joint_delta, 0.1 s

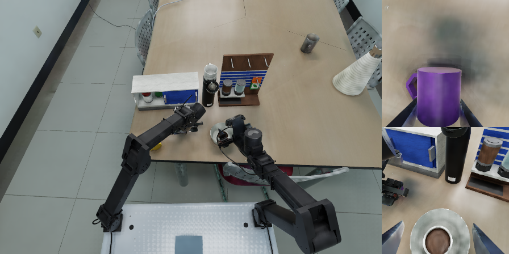R joints 15 66 30 13 -6 -4, 352 -190 146, 84 35 -41, 38 -93 0, 76. L joints -42 139 124 -64 -21 -49, 417 11 29, 33 16 -93, 17 -98 -10, 45. Camera -88 -31 921, 50 0 -87, -3 -100 -2

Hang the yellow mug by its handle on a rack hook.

R500500500500500500501 L500498501496493498487
